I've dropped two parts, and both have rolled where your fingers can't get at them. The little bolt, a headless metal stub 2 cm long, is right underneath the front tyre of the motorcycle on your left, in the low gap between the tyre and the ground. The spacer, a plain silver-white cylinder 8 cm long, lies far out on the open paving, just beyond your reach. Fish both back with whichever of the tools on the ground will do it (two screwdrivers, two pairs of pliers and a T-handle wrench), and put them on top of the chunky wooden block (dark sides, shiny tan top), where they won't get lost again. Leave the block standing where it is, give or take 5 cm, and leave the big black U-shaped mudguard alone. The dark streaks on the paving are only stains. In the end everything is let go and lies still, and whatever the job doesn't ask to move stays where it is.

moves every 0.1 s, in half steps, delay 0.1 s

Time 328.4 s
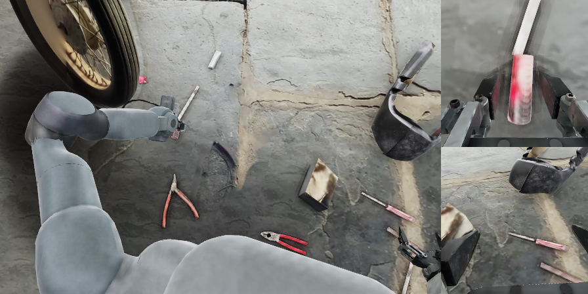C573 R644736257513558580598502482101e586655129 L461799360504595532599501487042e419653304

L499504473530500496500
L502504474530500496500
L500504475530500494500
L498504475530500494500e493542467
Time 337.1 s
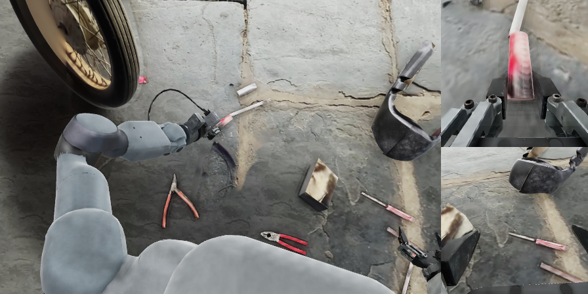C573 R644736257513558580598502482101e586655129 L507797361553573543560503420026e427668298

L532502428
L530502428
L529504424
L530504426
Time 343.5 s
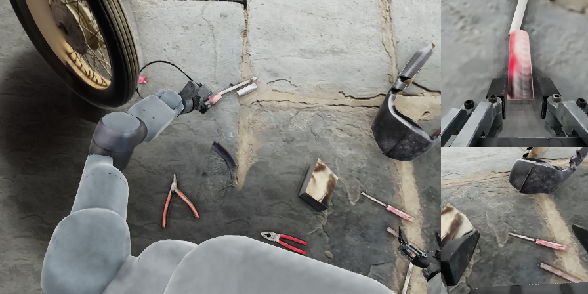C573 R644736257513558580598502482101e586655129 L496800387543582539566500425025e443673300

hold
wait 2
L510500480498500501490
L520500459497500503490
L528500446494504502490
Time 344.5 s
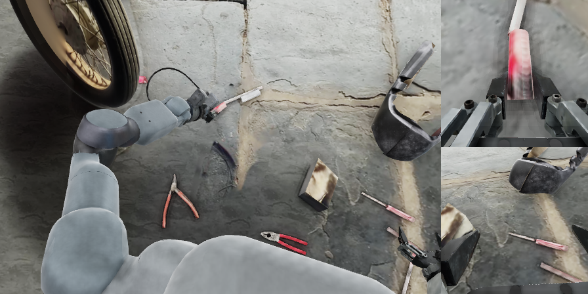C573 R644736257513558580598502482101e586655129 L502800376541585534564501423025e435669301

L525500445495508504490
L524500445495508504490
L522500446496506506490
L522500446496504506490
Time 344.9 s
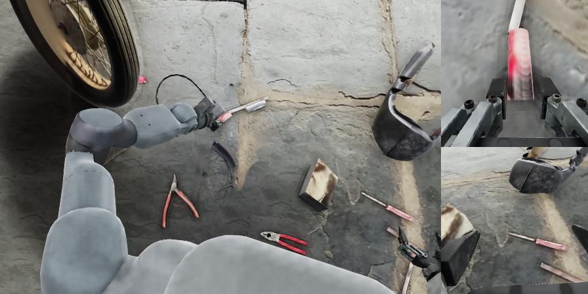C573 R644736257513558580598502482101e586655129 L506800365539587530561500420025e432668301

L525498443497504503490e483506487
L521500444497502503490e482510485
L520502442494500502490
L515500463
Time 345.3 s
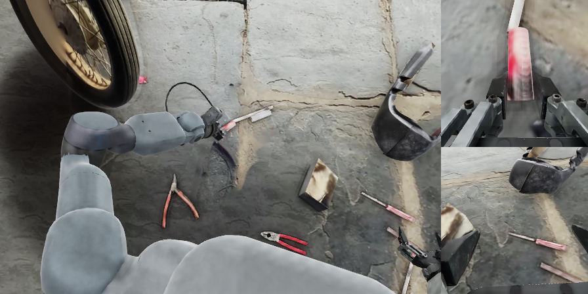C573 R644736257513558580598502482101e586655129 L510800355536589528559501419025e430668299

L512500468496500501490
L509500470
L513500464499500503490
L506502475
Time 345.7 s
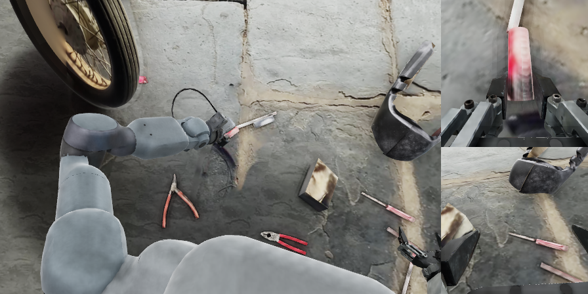C573 R644736257513558580598502482101e586655129 L513800349535590526559501419025e429668299

L506500479
L502502480498500501490
L504502480
L504502482497500503490
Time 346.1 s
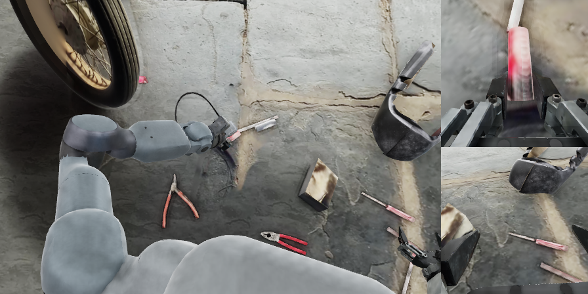C573 R644736257513558580598502482101e586655129 L514800346534590526559501419025e429669298

L504502482
L507500483
L509498482
L506500485
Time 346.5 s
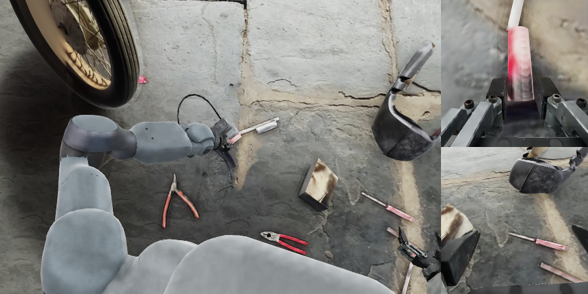C573 R644736257513558580598502482101e586655129 L515800343533591525559501419025e429669298

L502502493
L499502496
L499502496
hold
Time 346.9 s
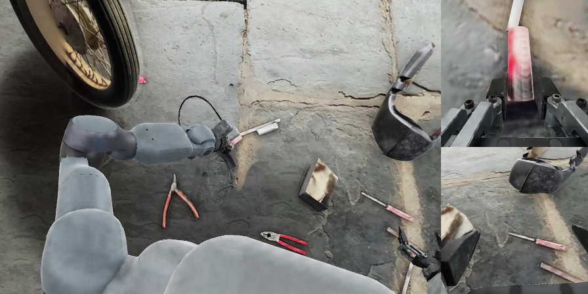C573 R644736257513558580598502482101e586655129 L516800342533591525559500419025e429669298

hold
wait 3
L492500509500498500490
L488500519501496497490
L482502527501494497490
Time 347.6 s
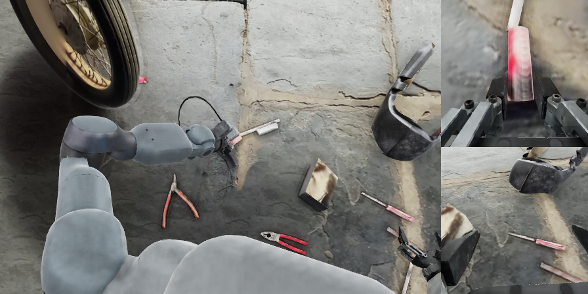C573 R644736257513558580598502482101e586655129 L515800342534591525559500419025e428669298

L478504529502494499490
L487502517502496499519
L492500507500500500519
L496500501500500500516
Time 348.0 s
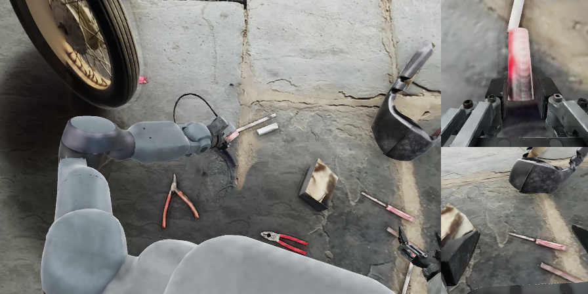C573 R644736257513558580598502482101e586655129 L513800346534590526562500421033e428669298

L495502504501500502505
L495502504
L496500501
hold
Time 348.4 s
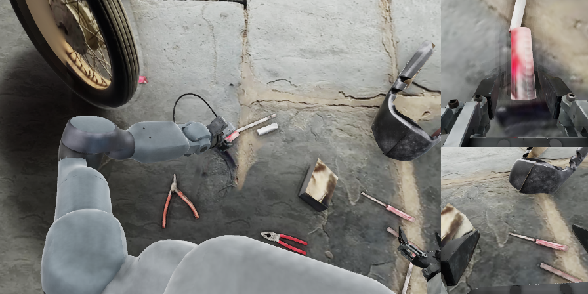C573 R644736257513558580598502482101e586655129 L512800346533590526562500421043e427669298

L512468504501504497500
L523436505504508494500
L544434512505510490500
L558450508504512488500
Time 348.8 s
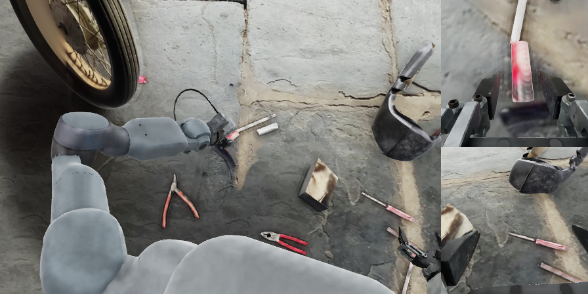C573 R644736257513558580598502482101e586655129 L515793348536589527559500419043e425666299

L565470510507512489500e515508501
L567486511507512489500e525516500
L566496509502512489500
L556500515504510492500
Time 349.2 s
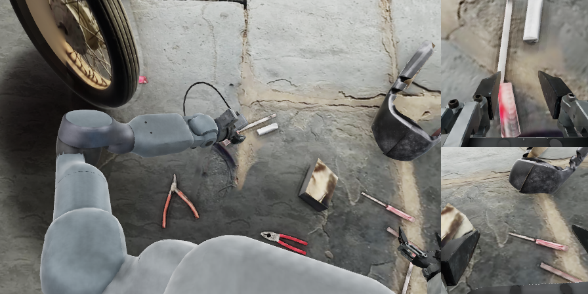C573 R644736257513558580598502482101e586655129 L528787349546585526551499414043e428666300

L530498515505504496500
L530498509502506495506
L532500508502508495506
L537498510504506494500
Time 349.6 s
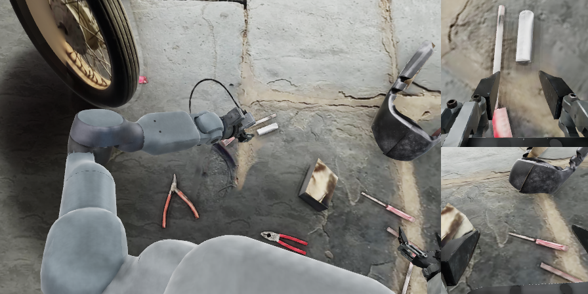C573 R644736257513558580598502482101e586655129 L536787352551582526546499411046e433668301

L521498506
L514502504501502497500
L518500504501504497500
L520500504
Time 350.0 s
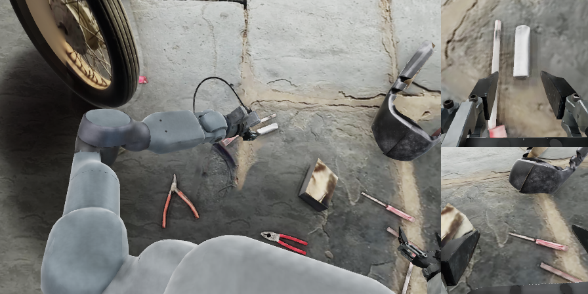C573 R644736257513558580598502482101e586655129 L541786353554580526544500410048e437669301

L518498504501504497500e511510494
L516498503e509510495
L514502504501502497500
L517502500
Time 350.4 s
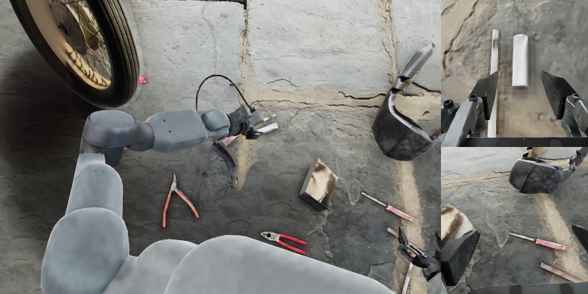C573 R644736257513558580598502482101e586655129 L544786354556579526542500409048e439670301

L513502500
L506500498
hold
hold
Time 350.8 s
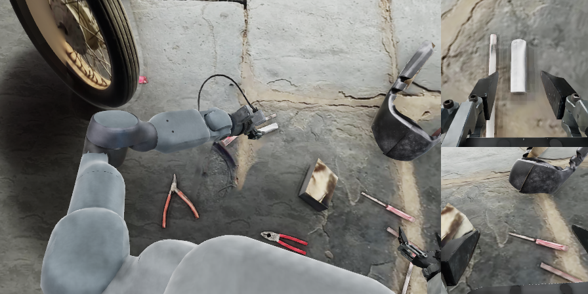C573 R644736257513558580598502482101e586655129 L546786354556579526541500409048e442671301

hold
L510524503499502498494
L519548506499504498494
L516558509501502502493
L511552513
L513542514
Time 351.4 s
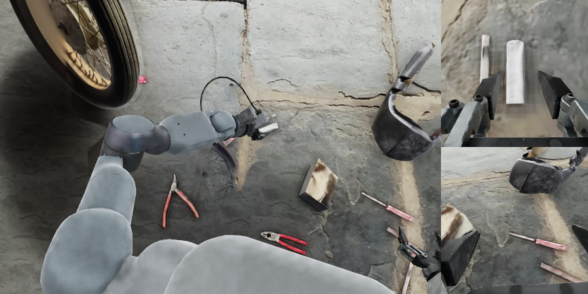C573 R644736257513558580598502482101e586655129 L550793355558578524539500408042e450675299

L515538512
L503524509500500500460
L493510504501500502460
L491506503501500502472
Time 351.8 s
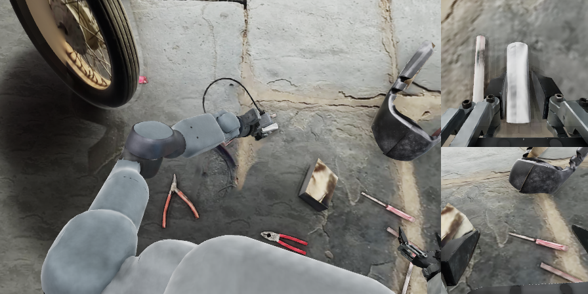C573 R644736257513558580598502482101e586655129 L554799357558578524539500408026e459678297

L494504500501500502477
L494504500501500502477
L494504500501500502477
L498472494
L501438491
L531416473499504496490
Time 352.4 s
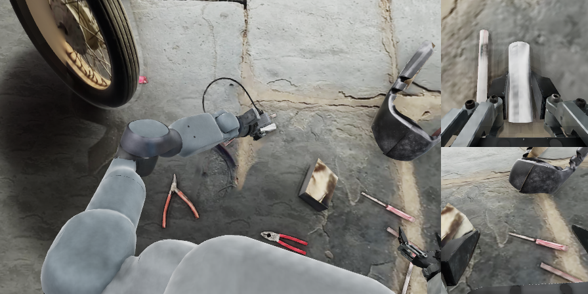C573 R644736257513558580598502482101e586655129 L551797357555580525540501408024e456676298

L562412451499508492490e455484509
L572422431500510494490e468496500
L566432427498508494490
L567436424498510494490
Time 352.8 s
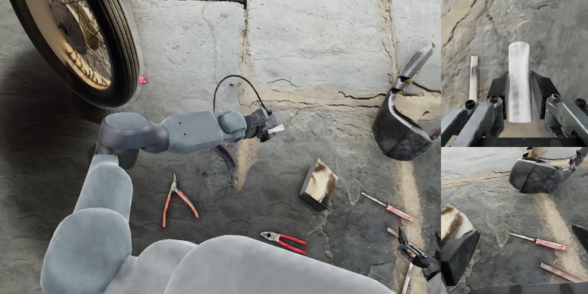C573 R644736257513558580598502482101e586655129 L558783348557579523536501407024e446672301

L564436427499508496490
L561432432501508496490
L565432429501510496490
L561434432499510496490
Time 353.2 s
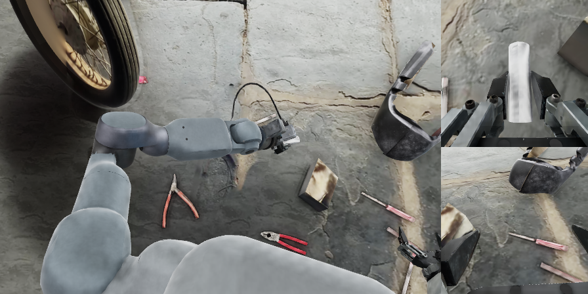C573 R644736257513558580598502482101e586655129 L568772334558579519531501405024e445672301

L565432431499508496490
L567432430501508496490
L566432427501510496490
L542454456499506496490
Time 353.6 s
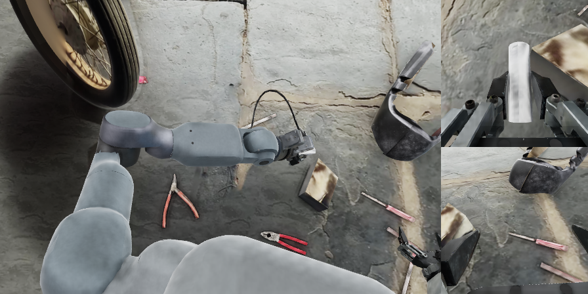C573 R644736257513558580598502482101e586655129 L579762320558579516526501403024e448671302

L524474483
L507490502
L505492502
L505492502
L505494502
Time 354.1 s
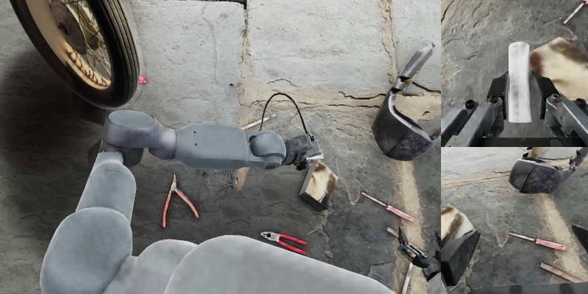C573 R644736257513558580598502482101e586655129 L582758316560579514524500403024e449671302

L504494501
L504496499
hold
hold
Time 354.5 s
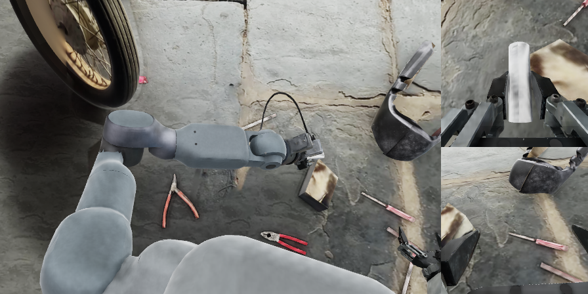C573 R644736257513558580598502482101e586655129 L583757317560579515524500403024e450672302

hold
L515508482
L529516462
L536522450
L532526451e538510493
L529526456e540506495
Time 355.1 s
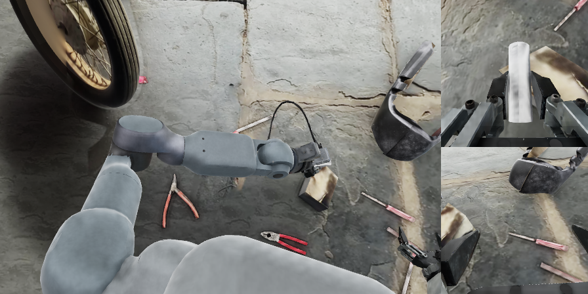C573 R644736257513558580598502482101e586655129 L589759309561578514524499403024e455674300

L529524461
L518516477
L510524480
L507530485
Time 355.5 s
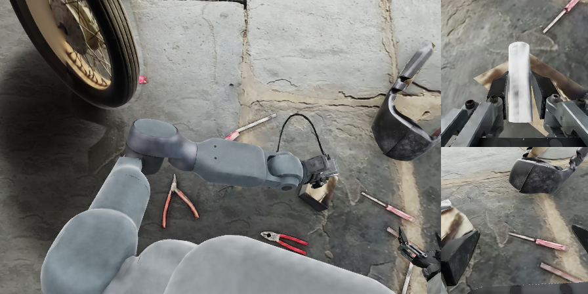C573 R644736257513558580598502482101e586655129 L594762303561578514524499403024e461676299

L509530482e522502497
L506524487e520496502
L501520497
L499520503
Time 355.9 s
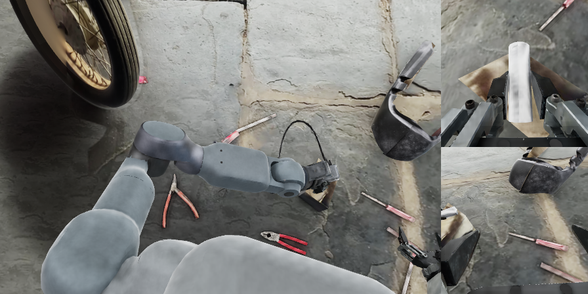C573 R644736257513558580598502482101e586655129 L596767300561578514524499403024e465677298

L496522501
L497520497
L497520497
L497520499
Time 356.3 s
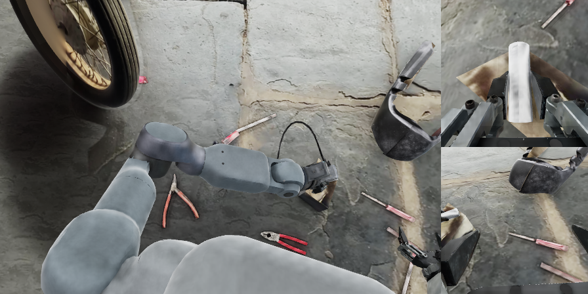C573 R644736257513558580598502482101e586655129 L596769300561578515524500403024e466677297

L497514497
L499508496
L499506496
L499506496
